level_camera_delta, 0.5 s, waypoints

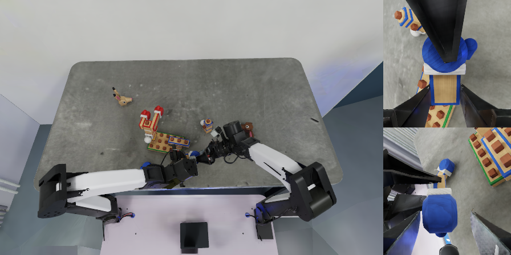R 25 794 297, -89 45 -11, 29 72 63, 55. L -29 797 293, 26 70 66, 17 65 -75, 31. Camera 918, 0 88 48, 100 0 0

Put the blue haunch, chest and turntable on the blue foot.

R552469507501497501501 L501501498499501500469
